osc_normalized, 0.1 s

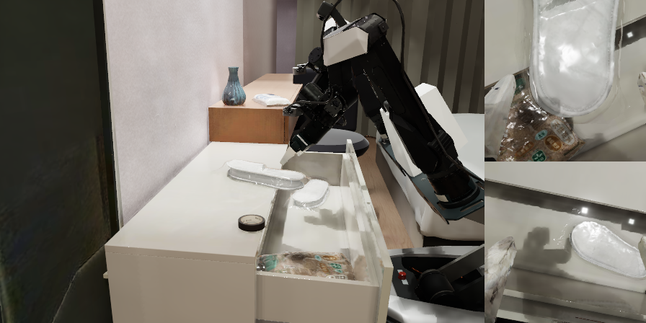R 271 -198 458, 55 7 -83, 15 -99 1, 101. L 311 114 373, 56 -31 -77, -45 -89 3, 100. Camera 321 1316 699, 11 -95 -28, -99 -11 -1

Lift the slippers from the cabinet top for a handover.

[-0.006, 0.017, -0.005, -0.002, 0.014, 0.023, -1.00, 0.008, -0.009, -0.004, 0.001, -0.008, -0.033, -0.99]
